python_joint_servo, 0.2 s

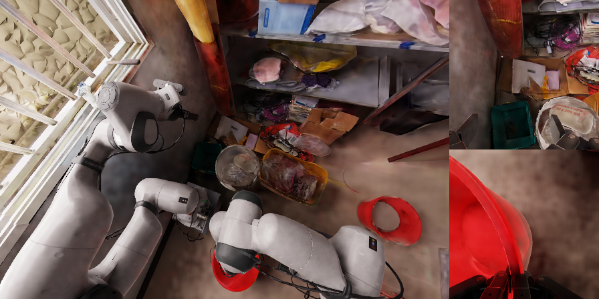R joints 83 66 23 -132 35 194 -44, -151 28 199, -22 -7 -97, 95 21 -23, 5. L joints 7 -63 3 -162 -1 127 12, 348 368 820, 47 1 -88, -3 -100 -3, 89. Camera 76 -5 1346, 28 27 -92, 34 -93 -17
right.servo_j([1.446, 1.155, 0.408, -2.297, 0.616, 3.392, -0.772])
right.gripper.move(0.005)
left.servo_j([0.128, -1.103, 0.057, -2.836, -0.018, 2.212, 0.205])
left.gripper.move(0.089)

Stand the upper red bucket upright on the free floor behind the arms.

right.servo_j([1.455, 1.255, 0.393, -2.211, 0.579, 3.421, -0.797])
